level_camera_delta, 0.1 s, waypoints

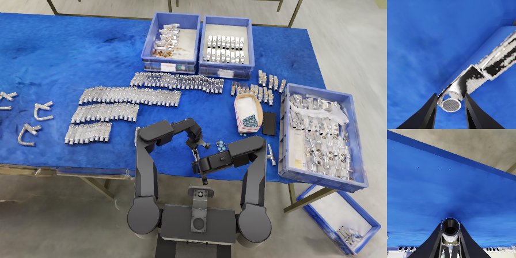R 44 1198 478, -13 87 48, -97 0 -25, 21. L 17 1192 588, 1 100 -9, -54 -7 -84, 35. Camera 1220, 1 86 52, 100 -1 0

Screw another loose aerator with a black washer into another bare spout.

R500500500499500500492 L498499501501500501501
